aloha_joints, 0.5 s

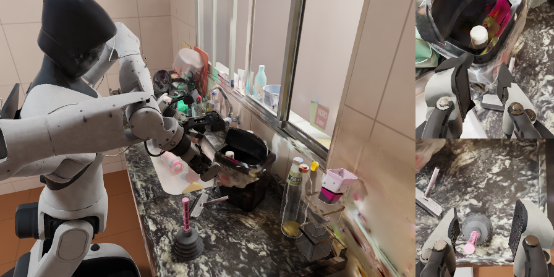R joints -44 44 70 -126 41 14 46, 369 -401 457, 67 0 -75, 0 -100 0, 52. L joints 129 86 -159 -112 -76 50 21, 423 -146 424, 78 -43 -46, -49 -87 -1, 21. Camera 146 -1028 932, 28 82 -50, 95 -32 0
[2.259, 1.498, -2.770, -1.950, -1.326, 0.879, 0.358, 0.18, -0.775, 0.769, 1.221, -2.197, 0.716, 0.242, 0.808, 0.43]

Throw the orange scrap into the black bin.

[2.243, 1.504, -2.762, -1.951, -1.347, 0.865, 0.372, 0.19, -0.775, 0.769, 1.221, -2.197, 0.716, 0.242, 0.808, 0.43]
